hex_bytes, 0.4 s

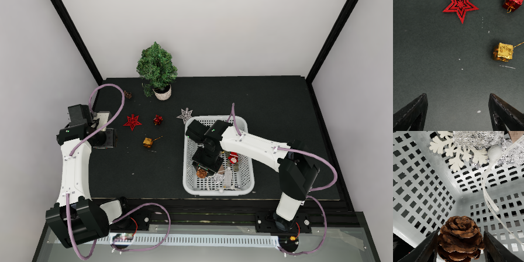R -7 822 340, -24 96 -16, 87 14 -47, 40. L -367 754 454, 2 87 49, 100 -1 -2, 55. Camera 941, -3 84 54, 100 4 0

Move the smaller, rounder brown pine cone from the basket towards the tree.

8058118327D57FD8209F3800800800800800800692
